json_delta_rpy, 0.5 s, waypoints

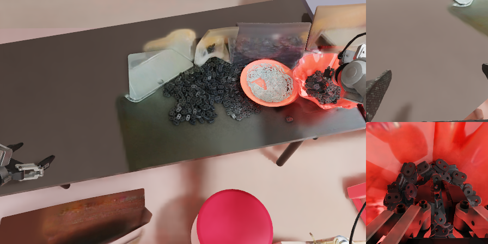R 730 -449 47, 54 -20 -82, -35 -94 0, 13. L 438 437 122, 72 -27 -64, -35 -94 0, 99. Camera 159 3 855, 45 4 -89, 2 -100 -4

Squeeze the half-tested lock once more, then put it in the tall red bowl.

{"right": {"position": {"x": 0.8, "y": 0.0, "z": 0.0}, "rotation": {"roll": -0.5, "pitch": -0.1, "yaw": 0.4}, "grip": 0.35}, "left": {"position": {"x": 0.0, "y": -0.1, "z": 0.0}, "rotation": {"roll": 0.0, "pitch": 0.0, "yaw": 0.1}, "grip": 1.00}}
